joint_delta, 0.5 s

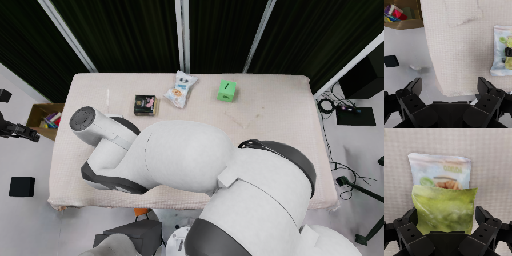R joints 32 38 25 -105 -21 136 25, 357 279 64, -2 -1 -100, -2 -100 1, 85. L joints 9 -20 29 -143 12 125 -13, 336 523 267, 1 1 -100, -4 -100 -1, 85. Camera 192 1 853, 35 3 -94, 9 -100 0

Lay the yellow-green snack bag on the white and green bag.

R518534480514478530517500
